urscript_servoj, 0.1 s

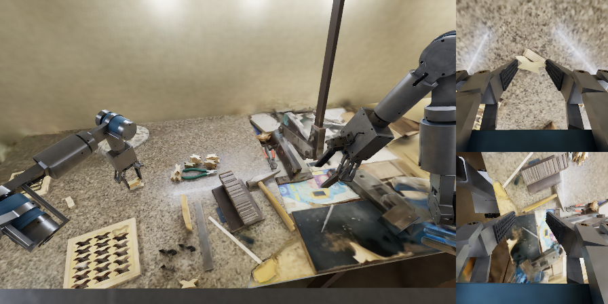R joints 162 -69 -106 -89 58 138 -53, 436 -270 327, 14 19 -97, 99 0 14, 59. L joints -137 -80 135 -52 -29 84 -79, 618 401 61, 10 10 -99, 79 -62 1, 54. Torso joints 304. Base. Camera 50 -4 806, 71 0 -71, 0 -100 0
servoj([2.8248, -1.2123, -1.8541, -1.5491, 1.0054, 2.4139, -0.9267]) # right
rq_move(94) # right
servoj([-2.3894, -1.4049, 2.3493, -0.9149, -0.5000, 1.4675, -1.3850]) # left
rq_move(108) # left
set_torso([0.304])
set_base([0.000, 0.000, 0.0000])

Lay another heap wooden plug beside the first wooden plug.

rq_move(92) # right
servoj([-2.3686, -1.3737, 2.2144, -0.8932, -0.4304, 1.4893, -1.5017]) # left
rq_move(218) # left
set_base([0.000, 0.000, -0.0002])
